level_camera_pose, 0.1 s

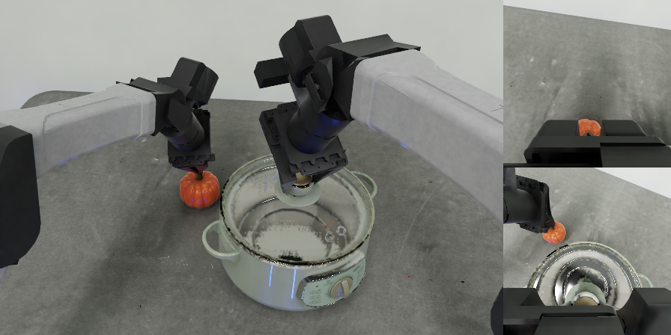R 70 420 428, -19 85 49, 93 0 36, 42. L -102 529 576, 6 79 61, 100 -7 0, 4. Camera 601, 0 67 74, 100 0 0
R517605357481585549593500536042 L474632394506579561600493500004

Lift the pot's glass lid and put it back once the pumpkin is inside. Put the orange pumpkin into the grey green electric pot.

R517599359481584551593500536000 L476623395507577563600491500000
